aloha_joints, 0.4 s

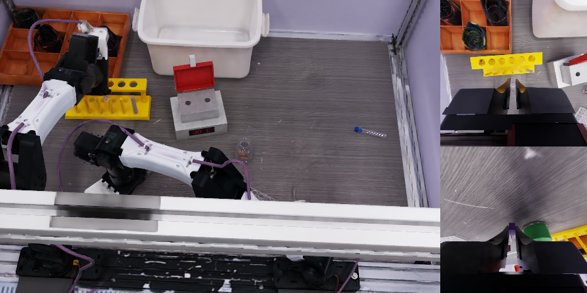R joints 68 150 140 -79 4 -75, 222 145 36, 7 2 -100, 59 80 6, 14. L joints -10 93 73 -25 -5 -6, 425 243 159, 69 -4 -72, -3 -100 2, 10. Camera -391 -88 1284, 50 2 -87, 5 -100 0
[-0.173, 1.631, 1.266, -0.442, -0.083, -0.111, 0.12, 1.193, 2.616, 2.447, -1.371, 0.077, -1.307, 0.16]

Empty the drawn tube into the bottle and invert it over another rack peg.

[-0.173, 1.631, 1.266, -0.442, -0.083, -0.111, 0.00, 1.201, 2.654, 2.421, -1.389, 0.099, -1.325, 0.00]
